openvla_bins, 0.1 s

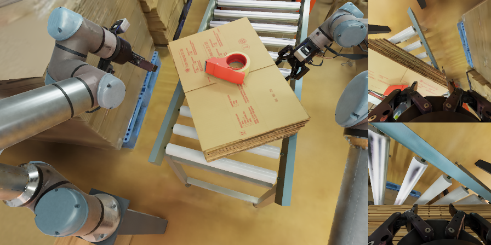R 412 -213 918, -52 53 68, 25 85 -46, 87. L -131 -211 751, 51 6 86, -72 -52 46, 88. Camera 1616, -15 -46 -87

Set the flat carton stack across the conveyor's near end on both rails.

128 128 128 128 128 128 254 134 139 142 132 134 136 255
